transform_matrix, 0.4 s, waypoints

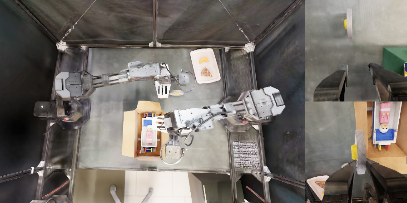R -89 -69 293, 1 -3 -100, 6 100 -3, 12. L 96 -54 190, -1 -22 -97, -100 0 1, 34. Camera -144 -1 987, 21 1 -98, 2 -100 -1
right matrix: -0.998 0.056 0.010 -0.089 0.055 0.998 -0.029 -0.069 -0.012 -0.028 -1.000 0.293; gripper: 0.012
left matrix: 0.006 -1.000 -0.008 0.096 -0.974 -0.004 -0.225 -0.054 0.224 0.009 -0.974 0.190; gripper: 0.034

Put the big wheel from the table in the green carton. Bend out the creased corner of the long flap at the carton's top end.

right matrix: -0.998 0.070 -0.002 -0.075 0.069 0.995 -0.067 -0.024 -0.003 -0.067 -0.998 0.250; gripper: 0.000
left matrix: -0.013 -1.000 -0.005 0.110 -0.968 0.014 -0.250 -0.106 0.250 0.002 -0.968 0.136
